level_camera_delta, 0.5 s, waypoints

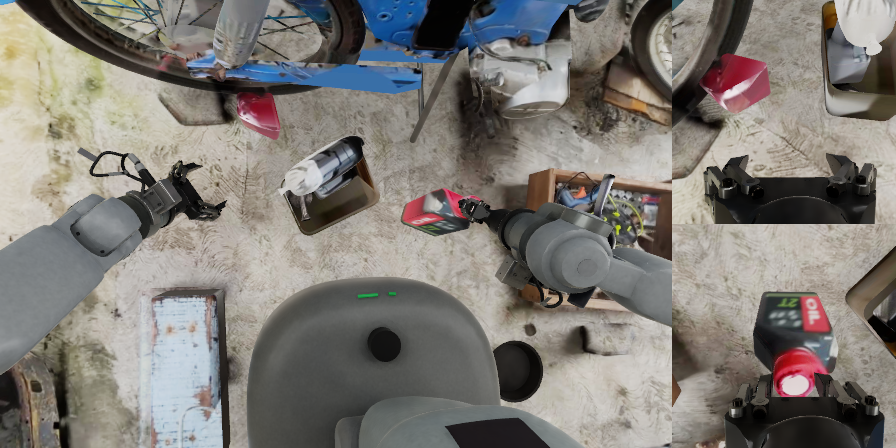R 378 741 76, 3 95 31, -94 -7 32, 44. L -151 844 127, 36 86 37, 58 11 -81, 86. Camera 1021, 13 99 5, 99 -13 0

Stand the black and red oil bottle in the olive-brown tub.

R326417500511434504456 L500500500500500500501
